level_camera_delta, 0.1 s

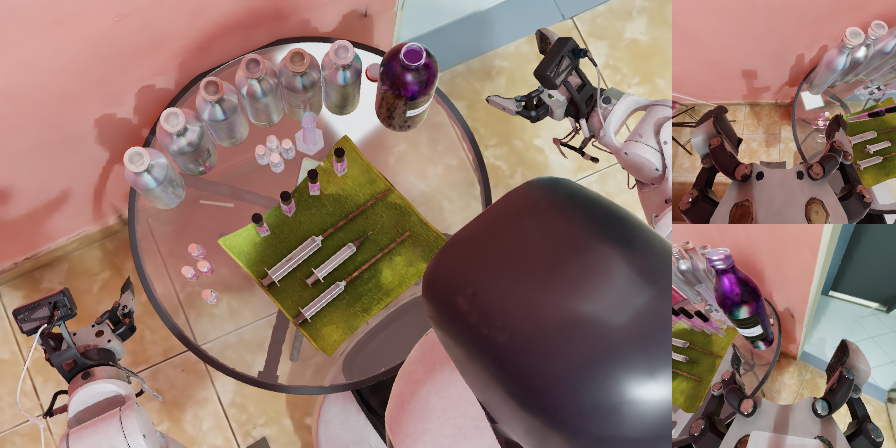R 260 1197 439, -77 29 57, 60 2 80, 120. L -348 1156 85, -33 56 75, 91 -1 41, 120. Camera 1389, 0 99 16, 100 0 0

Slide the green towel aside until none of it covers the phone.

R497502494499495498460
